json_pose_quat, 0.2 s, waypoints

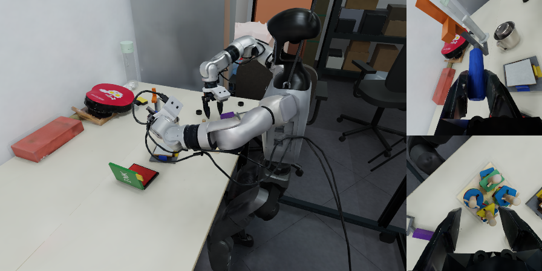R 245 -43 124, -20 15 -97, 60 80 0, 51. L 383 175 196, 60 -72 -36, -67 -21 -71, 20. Camera -16 792 627, 28 -77 -57, -94 -35 0
{"right": {"position": [0.245, -0.043, 0.124], "rotation": [0.119, -0.313, -0.941, -0.039], "gripper": 0.051}, "left": {"position": [0.383, 0.175, 0.196], "rotation": [0.002, 0.532, -0.629, 0.568], "gripper": 0.020}}

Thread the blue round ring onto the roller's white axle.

{"right": {"position": [0.240, -0.049, 0.120], "rotation": [0.122, -0.309, -0.942, -0.039], "gripper": 0.050}, "left": {"rotation": [-0.003, 0.534, -0.628, 0.565], "gripper": 0.008}}
